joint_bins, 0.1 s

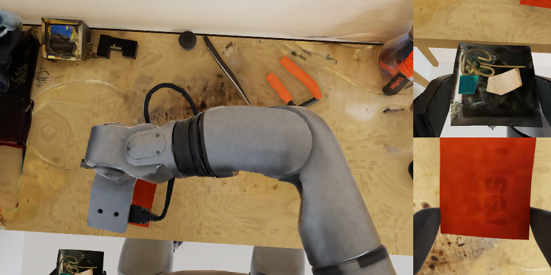R joints -102 1 94 13 11 13 68, 156 115 52, -17 4 -98, 18 98 1, 76. L joints 72 21 -5 -7 -18 -41 -12, -7 200 22, 80 -6 -60, -4 -100 4, 70. Camera 158 -1 699, 7 1 -100, 0 -100 -1

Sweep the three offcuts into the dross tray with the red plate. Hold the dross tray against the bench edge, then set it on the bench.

130 122 128 126 128 124 128 106 132 130 129 119 128 133 130 91
